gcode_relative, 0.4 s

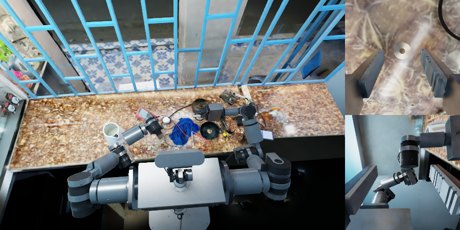R 416 -130 337, 1 100 -3, 0 -3 -100, 49. L 439 116 22, 7 -12 -99, -86 -50 0, 34. Camera -110 17 1332, 47 -1 -88, -6 -100 -2

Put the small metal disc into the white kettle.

T1 G91 G1 X0.0 Y0.0 Z0.0 A0.0 B0.0 C0.0 S48.4
T2 G91 G1 X0.4 Y-1.1 Z-4.1 A0.0 B0.0 C0.0 S33.9
